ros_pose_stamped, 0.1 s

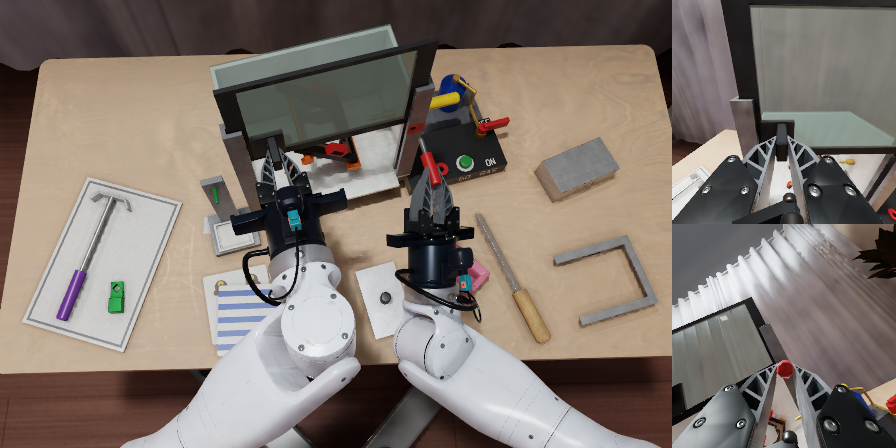R 496 -143 230, 90 -4 43, 19 -85 -48, 16. L 509 66 279, 96 21 -20, 21 -98 -1, 12. Camera 174 7 990, 32 -2 -95, -5 -100 0
right_pose: {position: {x: 0.4958, y: -0.1430, z: 0.2303}, orientation: {x: -0.508, y: 0.161, z: -0.818, w: 0.216}}
right_gripper: {position: 0.0156}
left_pose: {position: {x: 0.5091, y: 0.0664, z: 0.2794}, orientation: {x: -0.770, y: -0.080, z: -0.629, w: 0.070}}
left_gripper: {position: 0.0120}

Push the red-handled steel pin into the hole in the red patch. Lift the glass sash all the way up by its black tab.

right_pose: {position: {x: 0.4967, y: -0.1407, z: 0.2253}, orientation: {x: -0.503, y: 0.173, z: -0.818, w: 0.218}}
right_gripper: {position: 0.0000}
left_pose: {position: {x: 0.5081, y: 0.0665, z: 0.2903}, orientation: {x: -0.771, y: -0.082, z: -0.628, w: 0.069}}
left_gripper: {position: 0.0000}
